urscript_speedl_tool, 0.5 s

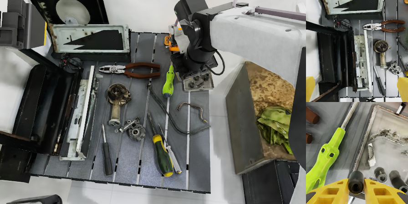R 72 506 350, -10 96 26, 93 1 36, 15. L -244 245 251, 6 89 46, 99 -2 -11, 94. Camera 555, -4 89 46, 100 5 0

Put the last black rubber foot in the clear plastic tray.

speedl(in_tool([-0.007, 0.001, 0.025, 0.00, 0.00, 0.01]), a=5) # right
rq_move(255) # right
speedl(in_tool([0.000, 0.000, 0.000, 0.00, 0.00, 0.00]), a=5) # left
rq_move(0) # left
